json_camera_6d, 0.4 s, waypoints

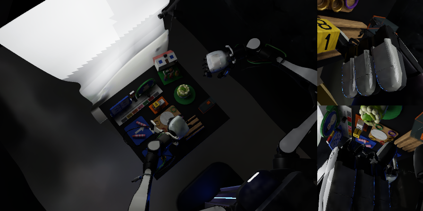R 270 -140 1322, -3 81 58, 100 5 -2, 23, tips 40 96 67, 43 47 72, 23 74 5, 38 72 -9, 49 71 -26. L 77 124 1360, 20 40 89, 72 -68 15, 25, tips 34 -98 74, 34 -46 75, 17 -76 7, 31 -76 -4, 42 -79 -24. Camera 1392, 0 -28 -96
{"right": {"position": [0.270, -0.140, 1.322], "rotation": [0.042, -0.582, 0.812, 0.999, 0.046, -0.019], "gripper": 0.023, "thumb": [0.040, 0.096, 0.067], "index": [0.043, 0.047, 0.072], "middle": [0.023, 0.074, 0.005], "ring": [0.038, 0.072, -0.009], "little": [0.049, 0.071, -0.026]}, "left": {"position": [0.077, 0.124, 1.360], "rotation": [-0.668, -0.612, 0.423, 0.717, -0.681, 0.147], "gripper": 0.025, "thumb": [0.034, -0.098, 0.074], "index": [0.034, -0.046, 0.075], "middle": [0.017, -0.076, 0.007], "ring": [0.031, -0.076, -0.004], "little": [0.042, -0.079, -0.024]}}

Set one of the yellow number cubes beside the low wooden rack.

{"right": {"position": [0.270, -0.140, 1.322], "rotation": [0.040, -0.582, 0.812, 0.999, 0.044, -0.018], "gripper": 0.028, "thumb": [0.041, 0.095, 0.067], "index": [0.043, 0.048, 0.072], "middle": [0.023, 0.074, 0.005], "ring": [0.038, 0.072, -0.009], "little": [0.049, 0.071, -0.026]}, "left": {"position": [0.080, 0.167, 1.368], "rotation": [-0.658, -0.657, 0.368, 0.742, -0.648, 0.170], "gripper": 0.011, "thumb": [0.034, -0.098, 0.074], "index": [0.034, -0.046, 0.075], "middle": [0.017, -0.076, 0.007], "ring": [0.031, -0.076, -0.004], "little": [0.042, -0.079, -0.024]}}
